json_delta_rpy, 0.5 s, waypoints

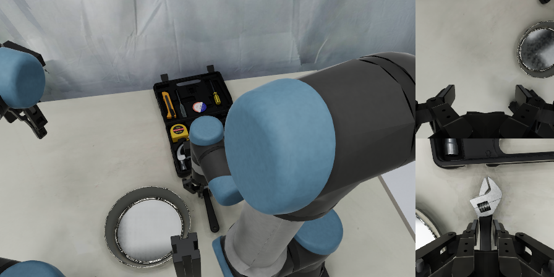R 234 -108 41, 0 0 -100, -1 -100 0, 21. L 328 272 336, -3 1 -100, -68 -73 1, 85. Camera -200 -3 883, 59 -15 -80, -23 -97 1

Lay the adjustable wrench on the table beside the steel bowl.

{"right": {"position": {"x": -6.9, "y": 0.3, "z": -15.0}, "rotation": {"roll": 0.1, "pitch": 0.5, "yaw": -1.5}, "grip": 0.00}}
